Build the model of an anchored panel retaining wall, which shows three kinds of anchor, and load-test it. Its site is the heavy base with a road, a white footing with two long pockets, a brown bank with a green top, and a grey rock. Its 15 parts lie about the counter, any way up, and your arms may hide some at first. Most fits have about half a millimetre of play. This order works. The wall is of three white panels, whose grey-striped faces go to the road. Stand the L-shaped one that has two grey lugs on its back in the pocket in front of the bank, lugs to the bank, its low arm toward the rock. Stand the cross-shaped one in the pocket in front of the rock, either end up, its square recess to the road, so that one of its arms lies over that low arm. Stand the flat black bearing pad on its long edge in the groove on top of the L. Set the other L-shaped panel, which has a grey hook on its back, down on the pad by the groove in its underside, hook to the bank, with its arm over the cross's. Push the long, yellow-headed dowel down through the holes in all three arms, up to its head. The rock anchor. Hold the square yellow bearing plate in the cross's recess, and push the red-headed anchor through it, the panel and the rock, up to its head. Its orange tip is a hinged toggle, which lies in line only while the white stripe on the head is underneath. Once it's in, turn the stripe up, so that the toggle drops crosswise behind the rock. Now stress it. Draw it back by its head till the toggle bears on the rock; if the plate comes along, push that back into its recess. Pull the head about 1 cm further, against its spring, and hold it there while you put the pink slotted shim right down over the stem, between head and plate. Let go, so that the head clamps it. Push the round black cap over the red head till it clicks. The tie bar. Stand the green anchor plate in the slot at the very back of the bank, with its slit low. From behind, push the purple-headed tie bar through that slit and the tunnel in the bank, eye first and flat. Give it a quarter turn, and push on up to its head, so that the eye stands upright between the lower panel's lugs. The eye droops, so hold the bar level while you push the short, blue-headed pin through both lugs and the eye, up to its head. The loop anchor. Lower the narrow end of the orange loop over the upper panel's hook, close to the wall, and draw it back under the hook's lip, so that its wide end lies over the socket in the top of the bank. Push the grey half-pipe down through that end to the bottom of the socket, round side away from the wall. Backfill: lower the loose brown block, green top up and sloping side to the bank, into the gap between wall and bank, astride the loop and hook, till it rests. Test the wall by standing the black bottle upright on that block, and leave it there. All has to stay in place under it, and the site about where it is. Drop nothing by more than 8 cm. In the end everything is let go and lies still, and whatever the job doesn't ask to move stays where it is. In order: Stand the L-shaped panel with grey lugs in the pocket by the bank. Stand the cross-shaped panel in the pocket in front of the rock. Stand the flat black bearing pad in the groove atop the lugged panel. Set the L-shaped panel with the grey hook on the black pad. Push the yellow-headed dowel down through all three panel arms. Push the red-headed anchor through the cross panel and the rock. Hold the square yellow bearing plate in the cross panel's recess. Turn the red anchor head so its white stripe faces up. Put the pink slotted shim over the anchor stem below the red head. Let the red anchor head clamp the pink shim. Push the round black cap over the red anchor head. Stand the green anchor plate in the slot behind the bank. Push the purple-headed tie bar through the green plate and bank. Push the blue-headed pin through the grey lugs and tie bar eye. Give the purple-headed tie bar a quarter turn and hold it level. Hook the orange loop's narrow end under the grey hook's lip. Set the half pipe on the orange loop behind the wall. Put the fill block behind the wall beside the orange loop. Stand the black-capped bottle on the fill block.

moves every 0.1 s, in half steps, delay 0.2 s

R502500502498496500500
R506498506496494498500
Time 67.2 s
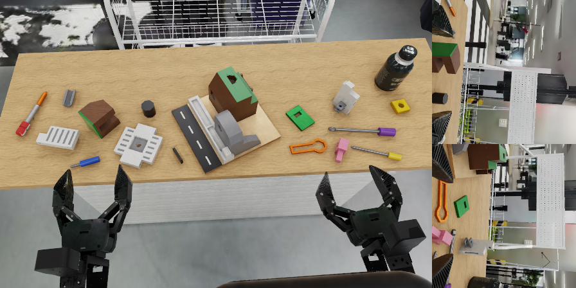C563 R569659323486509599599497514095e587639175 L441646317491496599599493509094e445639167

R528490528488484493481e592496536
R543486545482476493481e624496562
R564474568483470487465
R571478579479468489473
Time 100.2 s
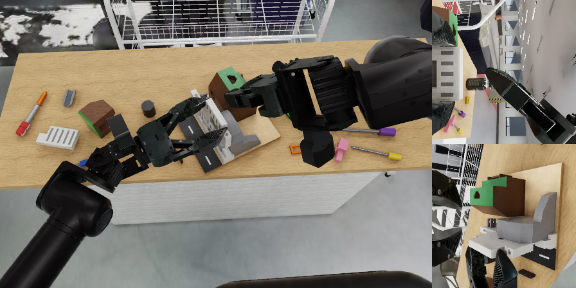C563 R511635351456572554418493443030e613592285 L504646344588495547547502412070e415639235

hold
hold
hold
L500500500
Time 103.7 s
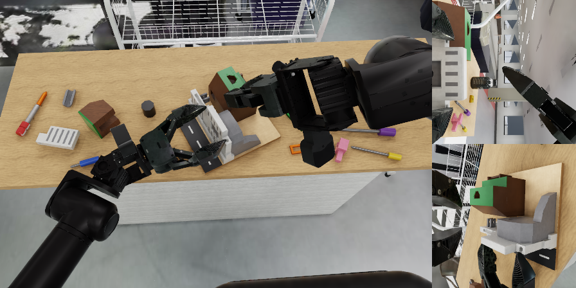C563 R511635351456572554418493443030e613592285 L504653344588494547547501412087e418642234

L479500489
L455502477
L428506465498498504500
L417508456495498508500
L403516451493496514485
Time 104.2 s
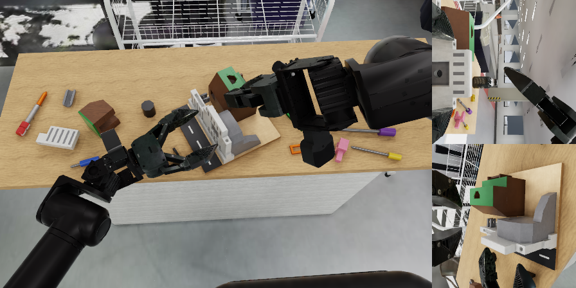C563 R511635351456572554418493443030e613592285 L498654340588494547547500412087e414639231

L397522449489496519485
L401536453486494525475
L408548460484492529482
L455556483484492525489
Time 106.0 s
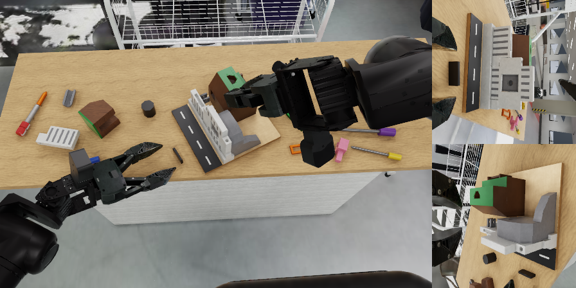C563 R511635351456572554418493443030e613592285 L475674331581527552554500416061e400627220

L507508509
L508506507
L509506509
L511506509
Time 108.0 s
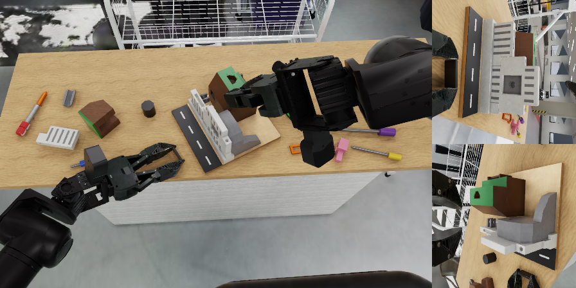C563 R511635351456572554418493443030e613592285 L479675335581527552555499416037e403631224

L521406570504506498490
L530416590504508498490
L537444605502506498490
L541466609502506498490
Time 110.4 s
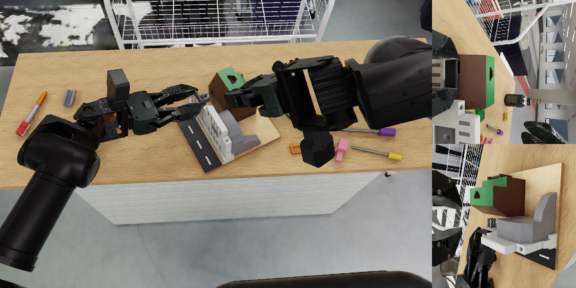C563 R511635351456572554418493443030e613592285 L492660364586524545546500411037e417633251

L500508498
L500508498
L500508498
L500508498
L500508498
L500506498
L500506498
L500508498500500500514
L500508498500500500512
L500508498498500500509
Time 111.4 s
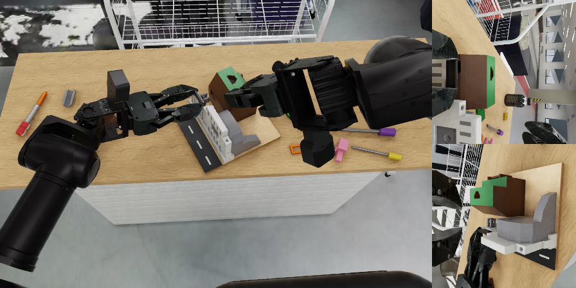C563 R511635351456572554418493443030e613592285 L492660364586524545546500411037e418633251

L502506496
L500506496
L500506496
L502506496
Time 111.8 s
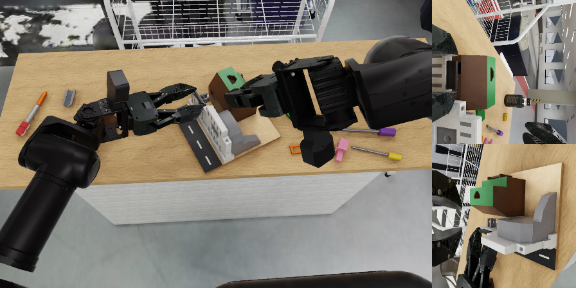C563 R511635351456572554418493443030e613592285 L492660364586524545547499412046e417632251

L481500487
L462494475
L434486470499504510500
L424474467501508518500
L404466472500514532507
L398468473497520544506
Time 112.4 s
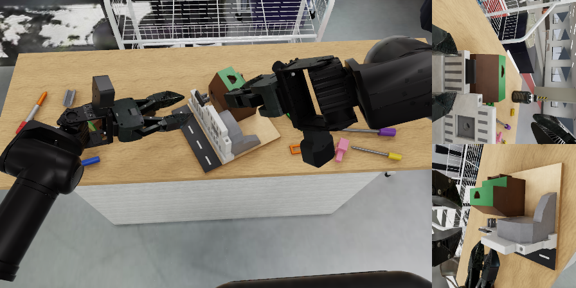C563 R511635351456572554418493443030e613592285 L482661358585530542545499410046e411629247

L391470481497522550509
L391476481495522550506
L391480485495522550508
L391484487497522550506
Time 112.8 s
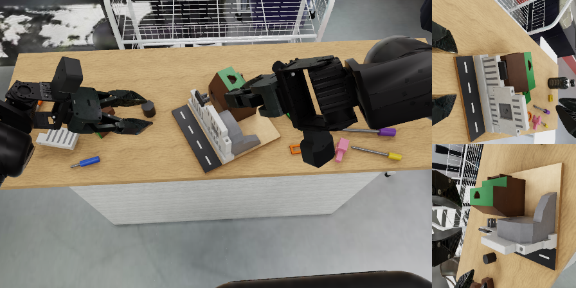C563 R511635351456572554418493443030e613592285 L460658351576559528530507405054e401615248

L395488487497522550508
L395492487495522552506
L399496487495522552507
L403500488495522550505
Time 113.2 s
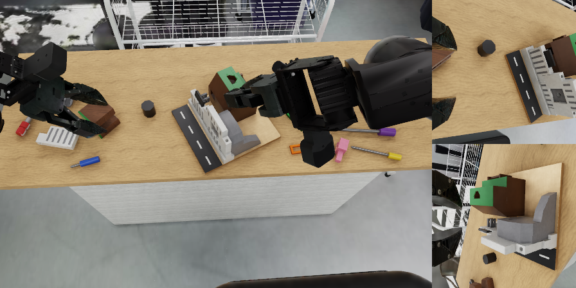C563 R511635351456572554418493443030e613592285 L436658347551585513510510401062e399605252

L413510488493522548500
L422516491493522548500
L448526495495518538500
L470534498496516530500
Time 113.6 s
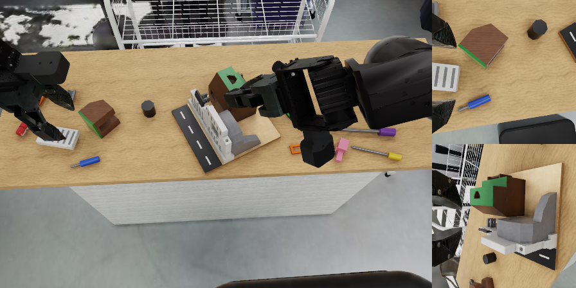C563 R511635351456572554418493443030e613592285 L416660344517599503492504400067e399600256

L490520499497510516500
L504502502
L502492504
L502494502
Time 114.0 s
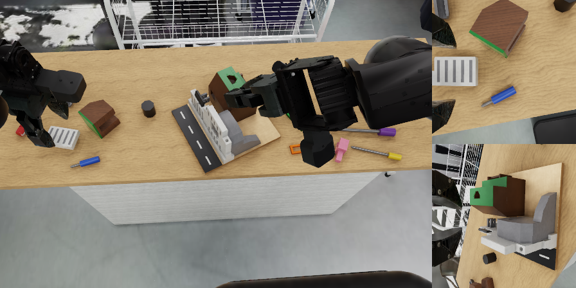C563 R511635351456572554418493443030e613592285 L410666343499600499484499401068e401600258

L504494502
L504494504
L502494502
L502496502
hold
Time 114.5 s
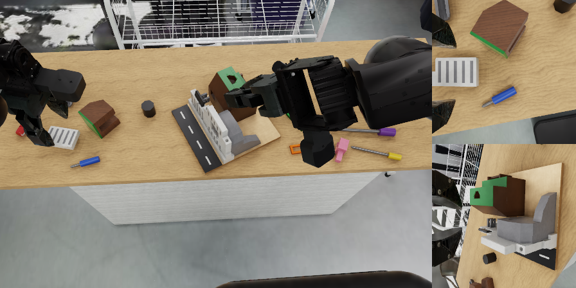C563 R511635351456572554418493443030e613592285 L410665343499600499483499401068e401600258

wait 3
L500520500
L500536500
L500534496
L498528496
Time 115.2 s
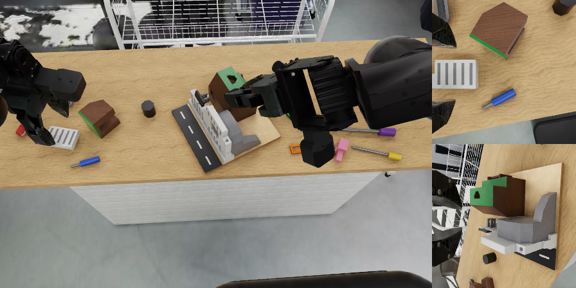C563 R511635351456572554418493443030e613592285 L410667344500600500483500401068e401601258

L498526498
L498528496
L500524498e498494500
L500518498e496492500
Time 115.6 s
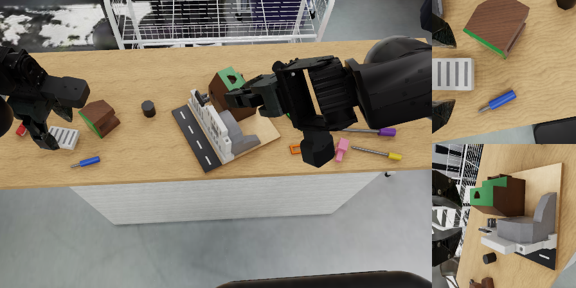C563 R511635351456572554418493443030e613592285 L410672343500600500483500401068e402602258

L494512498
L496514498
L496518498
L498518496
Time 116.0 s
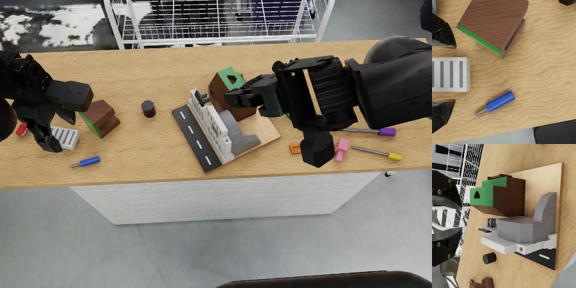C563 R511635351456572554418493443030e613592285 L410674344500600500483500402068e402602259

L498512496500500500460
L498508498500500500460
L498506498500500500460
L500504498500500500460
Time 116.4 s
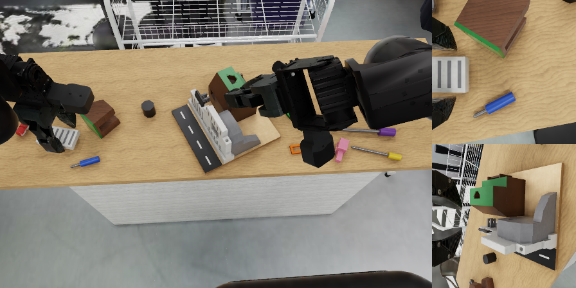C563 R511635351456572554418493443030e613592285 L410676343500600500483500401053e402602258

L500504498500500500460
L500504498500500500460
L500504498
L500504498
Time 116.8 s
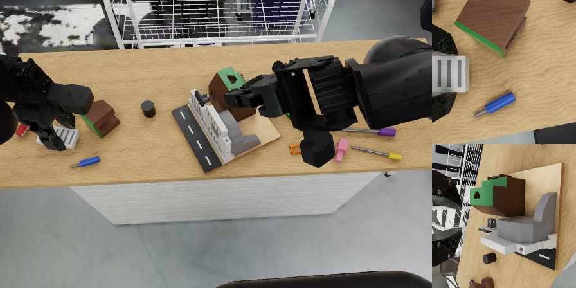C563 R511635351456572554418493443030e613592284 L410676343500600500483500401047e402602258

L500504498
L500504498
L500504498
L500504498
L500504498
L500504498
R502492496504502502500 L500478498498498500490
R507482492506502502500 L500454498498498498490
R509472487508500503500 L520420503493482482490
R509466485510500505500 L540404505486468467490
R513460481512502505500 L569406515483460459490
R515456479514502505500 L589412518481456455490
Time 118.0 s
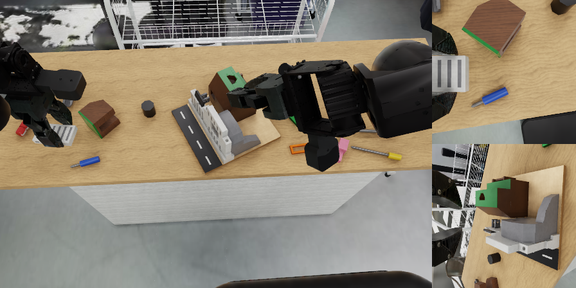C563 R512631349455569557418494444030e616592282 L413667342509599494491495400047e402600260

R514448477516500505500 L603420521481454455490e526474536
R514444477516500505500 L605424521479454455490e522472530
R511446485518502505500 L605434521479456457490
R509452489518502507500 L611438521479456457490
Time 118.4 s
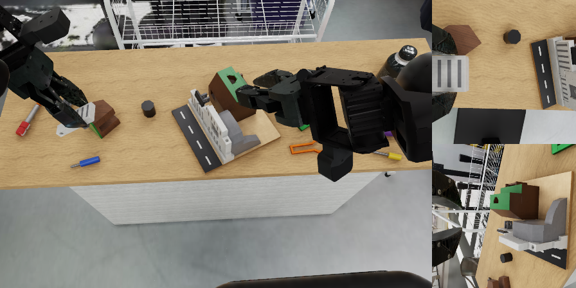C563 R516622345454561564417496444030e622591278 L433650345545589489520478404047e407596267

R498476500514500505500 L615440522479456455490
R489492513510500503500 L619444520479458453490
R487502509 L617448520479458455490e514524505
R494504502e496512502 L617448520479458455490e518542501
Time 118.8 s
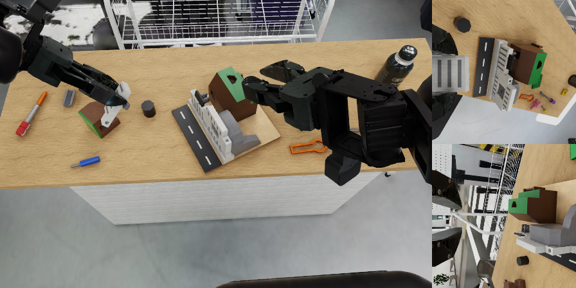C563 R517614345453551572416500445030e626591275 L457638349574567496538453420047e412597271

L615450518479458455490
L617452516479456451490
L611456517479456449490
L609456519478454444490
